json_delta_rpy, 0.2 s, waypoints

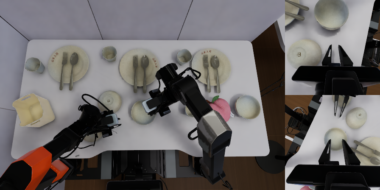R 259 -41 133, -26 57 -78, 89 45 3, 31. L 211 87 47, 19 -69 -70, -96 -27 1, 22. Camera 152 -2 850, 23 -2 -97, 1 -100 2

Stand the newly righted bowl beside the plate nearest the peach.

{"right": {"position": {"x": -8.3, "y": 0.5, "z": 4.9}, "rotation": {"roll": -7.0, "pitch": -5.5, "yaw": 1.3}, "grip": 0.32}, "left": {"position": {"x": 13.5, "y": 9.3, "z": 22.2}, "rotation": {"roll": 0.0, "pitch": -0.6, "yaw": -5.0}, "grip": 0.68}}
